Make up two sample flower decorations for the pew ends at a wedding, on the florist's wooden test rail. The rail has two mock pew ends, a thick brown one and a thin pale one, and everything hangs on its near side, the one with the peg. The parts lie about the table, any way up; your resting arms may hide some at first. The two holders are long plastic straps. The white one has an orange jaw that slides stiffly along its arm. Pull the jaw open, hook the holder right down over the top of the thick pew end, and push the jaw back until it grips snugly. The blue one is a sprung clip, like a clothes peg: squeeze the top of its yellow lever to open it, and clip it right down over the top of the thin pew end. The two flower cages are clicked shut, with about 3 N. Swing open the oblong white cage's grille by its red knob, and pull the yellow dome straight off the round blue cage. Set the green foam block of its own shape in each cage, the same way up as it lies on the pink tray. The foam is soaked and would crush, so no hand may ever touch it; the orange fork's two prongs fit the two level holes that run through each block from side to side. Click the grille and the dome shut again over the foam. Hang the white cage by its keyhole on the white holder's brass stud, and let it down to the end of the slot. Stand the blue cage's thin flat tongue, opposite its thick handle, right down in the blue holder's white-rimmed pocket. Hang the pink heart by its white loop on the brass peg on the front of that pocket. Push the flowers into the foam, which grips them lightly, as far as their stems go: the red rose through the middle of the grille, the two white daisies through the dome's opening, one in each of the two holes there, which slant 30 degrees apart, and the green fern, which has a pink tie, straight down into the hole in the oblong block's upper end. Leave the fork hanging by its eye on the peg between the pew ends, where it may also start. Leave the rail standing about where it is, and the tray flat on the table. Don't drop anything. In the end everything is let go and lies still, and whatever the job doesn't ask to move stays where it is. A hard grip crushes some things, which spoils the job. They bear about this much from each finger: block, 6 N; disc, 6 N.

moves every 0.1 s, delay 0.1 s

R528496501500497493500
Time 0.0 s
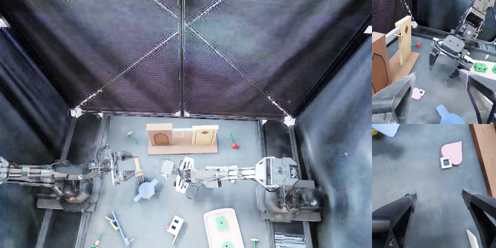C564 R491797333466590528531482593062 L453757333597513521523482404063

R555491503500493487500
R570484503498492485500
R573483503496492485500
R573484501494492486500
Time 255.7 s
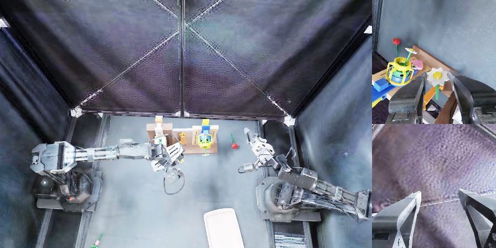C564 R563741363457530585441419499051 L499764337553585507422551464029

L574516497511518498490
L556516509507512498490
L537514518504507499490
L519503518502502498490
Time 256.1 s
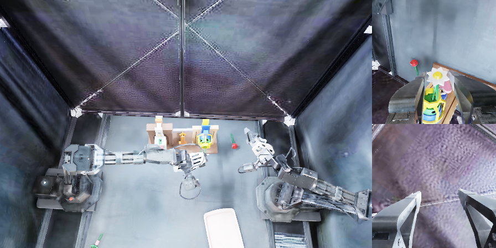C564 R563741363457530585441419499051 L519774335553585506416553490029

L510493515501499497490
L506488508500499497490
L505486505500499496490
L504488503500499497490
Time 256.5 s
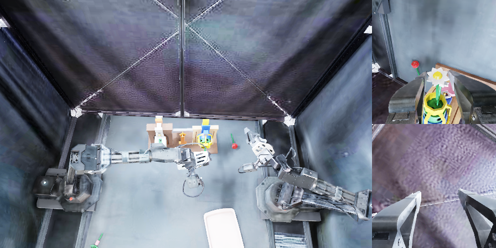C564 R563741363457530585441419499051 L522777338552585506415553492029

L504488504500499497490
L503489504500499497490
L502491504
L501493502
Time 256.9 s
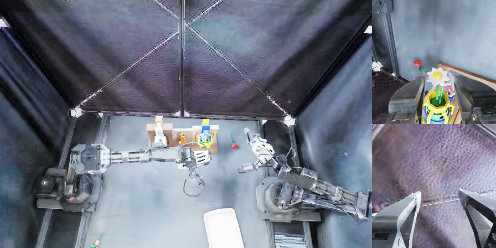C564 R563741363457530585441419499051 L523775338553584506416554492029

L501494500
L501495499
L500496500
L500497500
L500498500
L500498499
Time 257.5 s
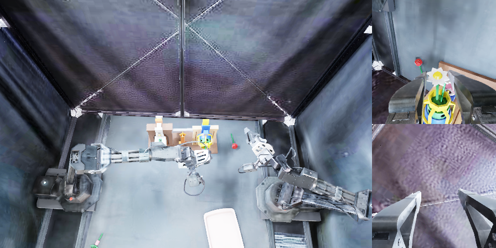C564 R563741363457530585441419499051 L523775339554584506417555491029

L499498500
hold
hold
hold
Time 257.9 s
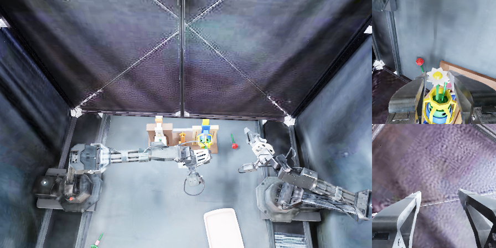C564 R563741363457530585441419499051 L523774339555583506417555491029

hold
L500502504
L500503508
L500505510
L500506511
L500508510
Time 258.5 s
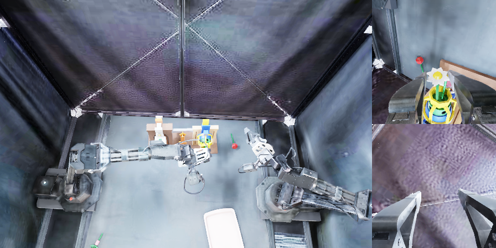C564 R563741363457530585441419499051 L523773341555583506417556490029

L501508508
L502508509
L501509507
L502509504
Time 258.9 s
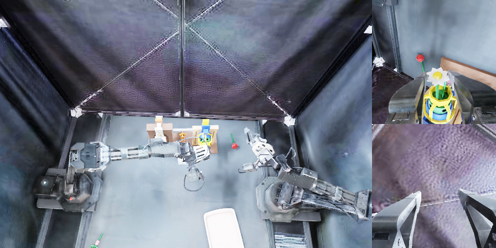C564 R563741363457530585441419499051 L523773343556583506418556490029

L502510502
L502510502
L501510501
L501510501
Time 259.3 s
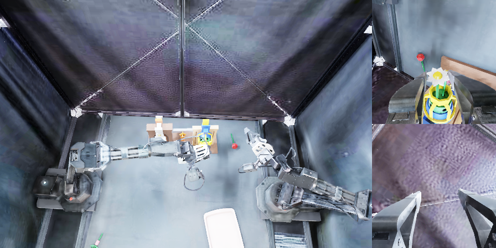C564 R563741363457530585441419499051 L524773343556583506418556490029

L501508501
L500504501
L500502500
hold
